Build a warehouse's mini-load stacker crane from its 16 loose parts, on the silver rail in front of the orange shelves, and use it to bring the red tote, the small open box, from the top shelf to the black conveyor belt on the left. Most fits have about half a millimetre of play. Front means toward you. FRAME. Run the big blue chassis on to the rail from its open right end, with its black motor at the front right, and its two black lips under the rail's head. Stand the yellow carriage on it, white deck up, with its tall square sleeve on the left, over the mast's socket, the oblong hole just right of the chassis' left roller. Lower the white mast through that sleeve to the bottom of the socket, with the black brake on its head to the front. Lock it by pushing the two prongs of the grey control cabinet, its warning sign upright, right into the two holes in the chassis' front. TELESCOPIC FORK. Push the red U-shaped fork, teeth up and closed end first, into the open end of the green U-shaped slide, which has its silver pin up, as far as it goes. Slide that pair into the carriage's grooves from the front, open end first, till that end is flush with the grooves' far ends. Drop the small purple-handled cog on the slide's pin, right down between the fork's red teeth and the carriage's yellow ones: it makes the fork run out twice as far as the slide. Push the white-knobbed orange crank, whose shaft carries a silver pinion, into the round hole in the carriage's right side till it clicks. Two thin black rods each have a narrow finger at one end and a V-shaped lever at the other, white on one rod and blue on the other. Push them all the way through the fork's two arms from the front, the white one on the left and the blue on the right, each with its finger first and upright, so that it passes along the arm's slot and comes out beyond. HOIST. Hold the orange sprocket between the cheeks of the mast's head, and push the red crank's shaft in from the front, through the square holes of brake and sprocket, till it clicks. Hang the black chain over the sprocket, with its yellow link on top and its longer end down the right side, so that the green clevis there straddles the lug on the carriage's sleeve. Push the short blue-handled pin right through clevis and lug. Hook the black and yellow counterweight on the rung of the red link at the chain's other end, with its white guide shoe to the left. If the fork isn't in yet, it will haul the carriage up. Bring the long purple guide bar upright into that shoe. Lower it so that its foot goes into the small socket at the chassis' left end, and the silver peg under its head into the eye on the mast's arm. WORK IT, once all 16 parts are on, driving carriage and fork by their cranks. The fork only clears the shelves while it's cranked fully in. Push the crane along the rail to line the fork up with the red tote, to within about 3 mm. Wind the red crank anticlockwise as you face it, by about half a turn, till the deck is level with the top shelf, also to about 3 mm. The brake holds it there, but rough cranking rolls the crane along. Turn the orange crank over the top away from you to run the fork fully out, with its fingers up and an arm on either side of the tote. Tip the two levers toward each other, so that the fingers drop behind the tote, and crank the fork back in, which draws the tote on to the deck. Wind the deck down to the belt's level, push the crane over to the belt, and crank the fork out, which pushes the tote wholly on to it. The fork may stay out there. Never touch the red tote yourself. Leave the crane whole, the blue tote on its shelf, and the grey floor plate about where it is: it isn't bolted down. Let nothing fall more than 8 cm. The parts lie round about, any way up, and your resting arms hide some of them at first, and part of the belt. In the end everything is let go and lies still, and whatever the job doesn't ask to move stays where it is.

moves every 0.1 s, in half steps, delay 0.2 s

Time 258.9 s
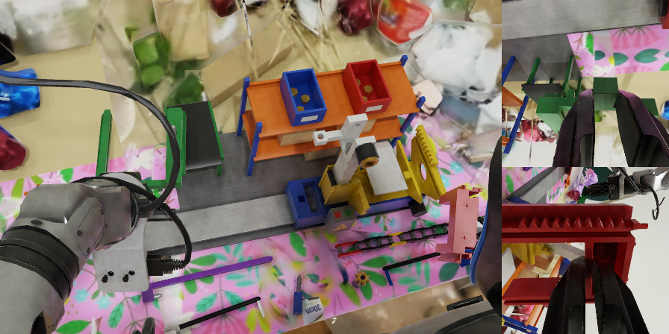C563 R572640306403519515477408469005e625588290 L486654317507588546400509498016e471592258

R509508499 L524470492503520499490
R509508499 L524470492503520499490
R511508500 L524470492503520499490
R511508500 L525470490503520499490
R509508499 L526472488503520499490
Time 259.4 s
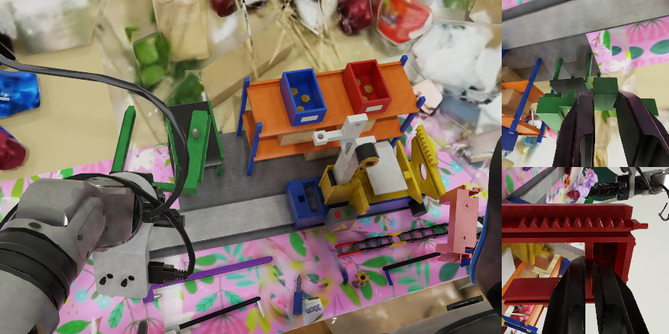C563 R572640306403519515477408469005e625588290 L490649314514588545401510512016e471589255

R509508499 L526472488503520499490
R511508500 L525472490503520499490
R511508500 L521476490502518501490
R511508500 L521478489502518501490
R509508499 L524478487501520498490
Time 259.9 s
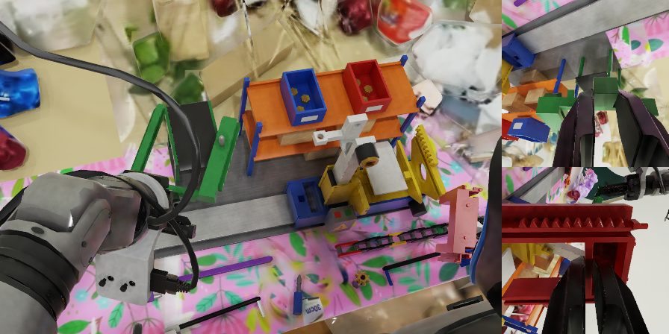C563 R572640306403519515477408469005e625588290 L495644311521588543404511525016e471587253

R509508499 L526476488501522498490
R508506501 L526476488503522499490
R508506501 L519480490502516501490
R506506500 L519482490502516501490
R506506500 L522482487503520499490
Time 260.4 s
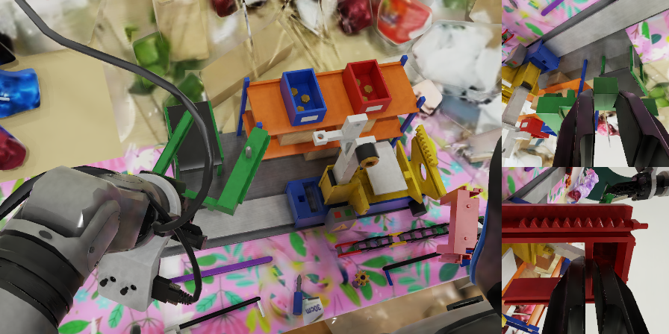C563 R573640306403519516477408470005e625588290 L500640307528588539409512539016e472585252

R506504500 L525482484503522499490
R506504500 L524482485503522499490
R506506500 L527482484503524499490
R506504500 L527484484502524501490
R506504500 L528486482500524500490
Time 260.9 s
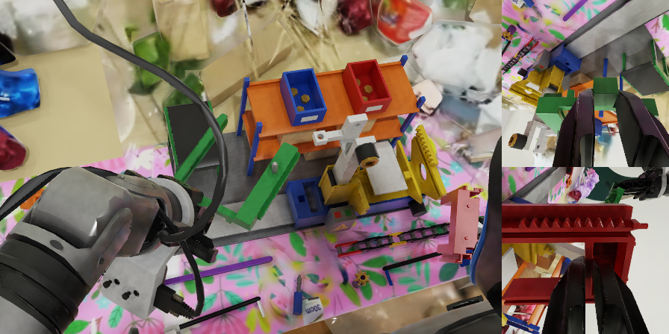C563 R573640306403520516476408470005e625588290 L505637304535587534416513552016e472584251

R506504500 L524488485500522500490
R506504500 L525490484501522498490
R506504500 L528492482503524499490
R504504499 L530492483503526499490
R503504499 L526492488503522499490
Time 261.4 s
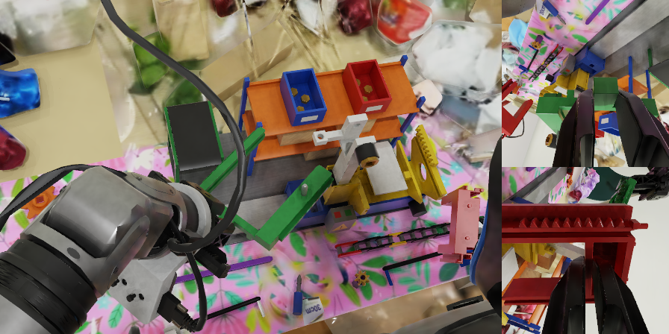C563 R573640306403520516476408470005e625588290 L510635299541587527426515566016e472584251

L523494489503520499490
L522496487503518499490
L521498489503518499490
L521498490503518499490
L518498492503516499490
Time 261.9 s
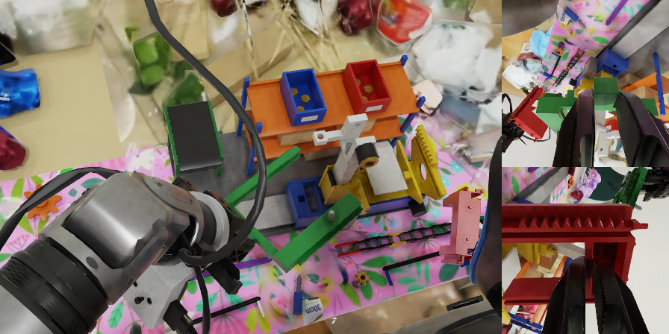C563 R573640306403521516475408471005e625587290 L515635296545587521436515576016e472584252

L516498491502514501490
L512496496502508501490
L510500497502508501490
L508502496501508498490
L510504495501508498490
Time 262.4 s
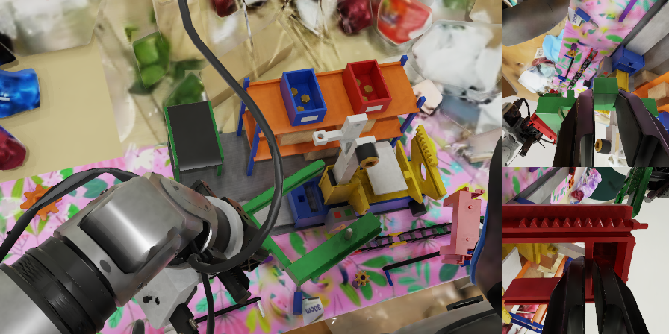C563 R574641306404521516475408470005e625587290 L518635294547586518443514581016e472584253

L511504493501508498490
L512506491500508500490
L511506493500508500490
L511506493498508499490
L509506493500508500490
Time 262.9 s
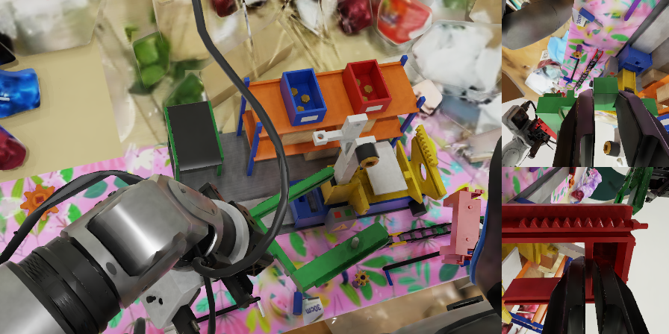C563 R574641306404521516475408471005e625588290 L520635293548586515448514584016e472585254

L509506493501508498490
L510506491499508497490
L511506493499508497490
L511506493498508499490
L508504495
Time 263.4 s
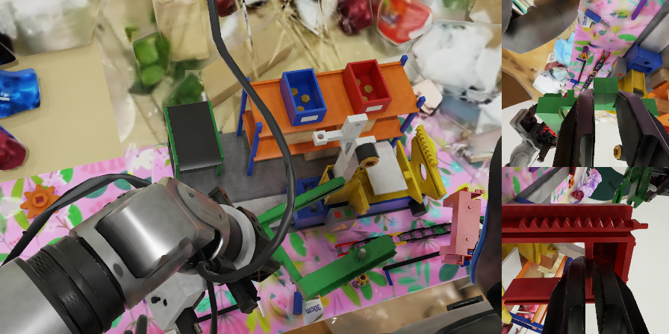C563 R574641306404521516475408471005e625588290 L522637292549586513453514587016e472585255

L504504495
L501502496
L501502496
L501502496
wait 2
R497512503497510490496
R492524505494520481496
R490518503495518485496
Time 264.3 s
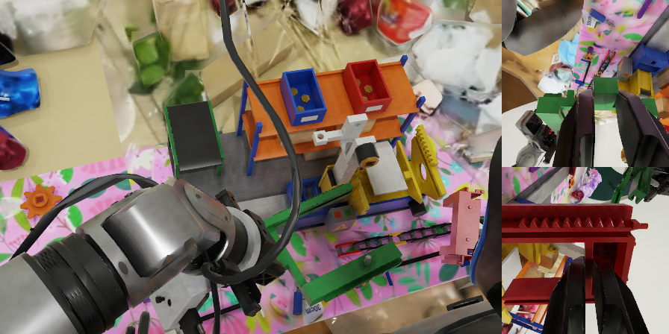C563 R574642306404523517473408471005e625587290 L523637291550586511455515588016e472586256

R489514507490518481496
R487516508485520476496
R483516507479520471496
R480514503475518470496
R480510503473512469496
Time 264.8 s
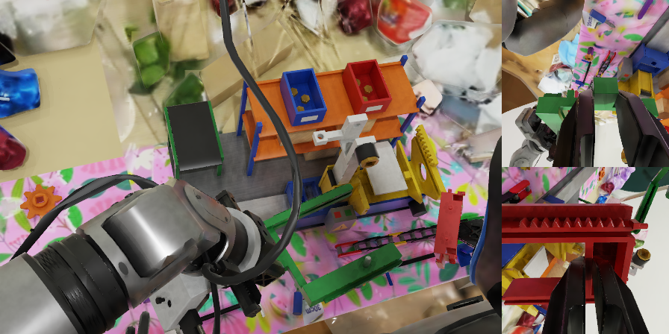C563 R571646307414542528453413484005e625585289 L523637291550586511455515588016e472586256

R476506502472508471496
R477502500470500470496
R477500498470496470496
R480496497473490469496
R479494494474486467496
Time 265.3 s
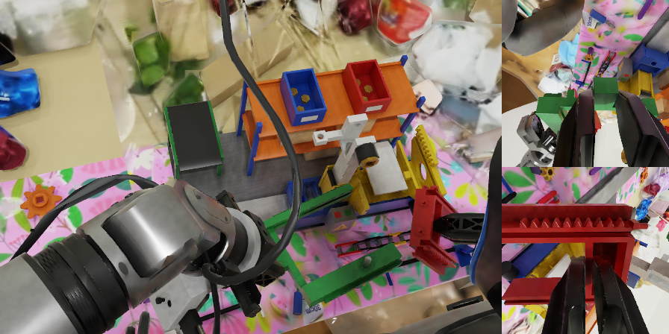C563 R568648309429567522432427503005e624581290 L523637291550586511455515588016e472586256

R481488495477482468496
R479486494479478469496
R484484498482476468496
R485482501486476469496
R487478502488474468496
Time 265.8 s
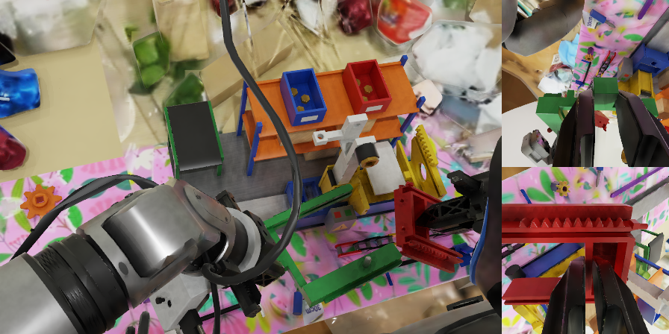C563 R564647309448586501415448502005e621581295 L523637291550586511455515588016e472586256

R487478502492474469496
R486474503494472470496
R487474506496472471496
R487470508500472470496e460514539
R489470507502472471496e457512537
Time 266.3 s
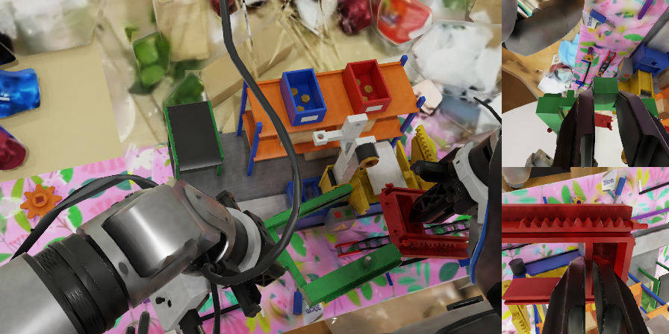C563 R561644309473595486405471485005e614584304 L523637291550586511455515588016e472586256

R486464510505470474496
R485462512507470475496
R487460508508470473496
R489458507508470473496
R489468502506482483496
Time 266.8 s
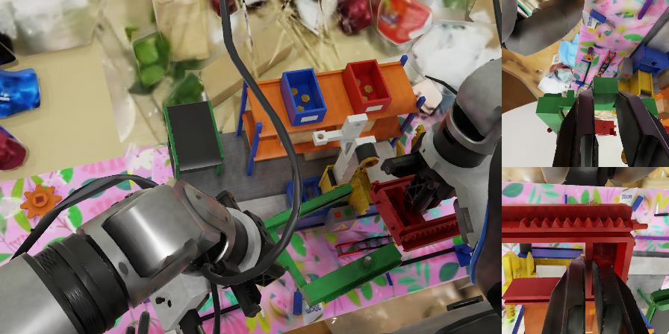C563 R559638310500599486407494463005e604584312 L523637291550586511455515588016e472586256

R487482500502492494496e475468506
R485490499e484468503
R488492498
R491496497
R489492500
